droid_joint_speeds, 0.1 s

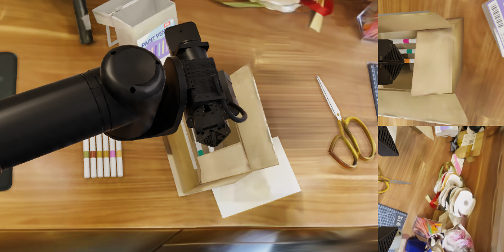R joints 12 -34 -55 -145 7 81 84, 374 -461 270, 76 27 -59, 35 -93 3, 108. L joints -73 27 -83 -95 165 13 72, 414 -74 85, -7 -32 -94, 15 -94 31, 0. Camera 146 193 863, 34 -26 -90, -10 -96 25

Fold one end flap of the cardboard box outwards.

[0.00, 0.00, 0.00, 0.00, 0.00, 0.00, 0.00, 0.00, -0.01, 0.05, 0.02, -0.20, -0.01, -0.13, 0.04, 1.00]
